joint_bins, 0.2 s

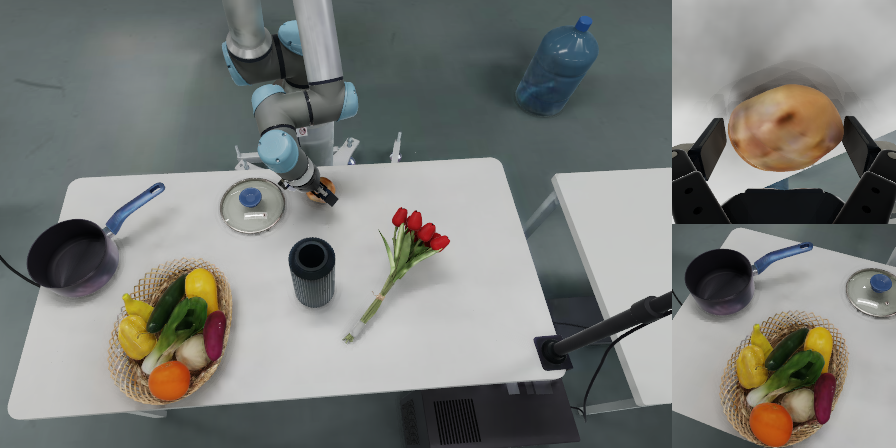R joints 130 -99 -131 -52 108 57, 311 194 19, -36 13 -92, -34 -94 0, 88. Camera 855 470 960, -44 -18 -88, -40 91 1

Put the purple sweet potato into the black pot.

128 133 131 120 128 128 255
